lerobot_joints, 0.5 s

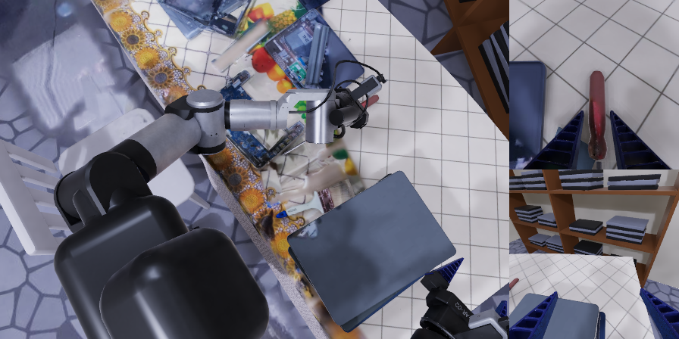R joints -25 -28 -25 -135 -39 81 -86, 498 -289 307, 95 17 -26, 18 -98 -1, 103. L joints -58 28 -35 -62 21 56 48, 646 170 31, 71 1 -70, 2 -100 1, 36. Camera 170 -7 1012, 11 18 -98, 85 -53 0
{"right_j1.pos": -24.9, "right_j2.pos": -28.0, "right_j3.pos": -25.2, "right_j4.pos": -135.5, "right_j5.pos": -39.2, "right_j6.pos": 81.4, "right_j7.pos": -86.3, "right_grip.pos": 100, "left_j1.pos": -58.2, "left_j2.pos": 28.3, "left_j3.pos": -35.2, "left_j4.pos": -61.9, "left_j5.pos": 20.9, "left_j6.pos": 56.0, "left_j7.pos": 48.0, "left_grip.pos": 35}

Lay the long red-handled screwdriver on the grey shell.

{"right_j1.pos": -24.9, "right_j2.pos": -28.0, "right_j3.pos": -25.2, "right_j4.pos": -135.5, "right_j5.pos": -39.2, "right_j6.pos": 81.4, "right_j7.pos": -86.3, "right_grip.pos": 100, "left_j1.pos": -58.0, "left_j2.pos": 27.6, "left_j3.pos": -35.5, "left_j4.pos": -60.7, "left_j5.pos": 20.4, "left_j6.pos": 54.8, "left_j7.pos": 47.9, "left_grip.pos": 36}
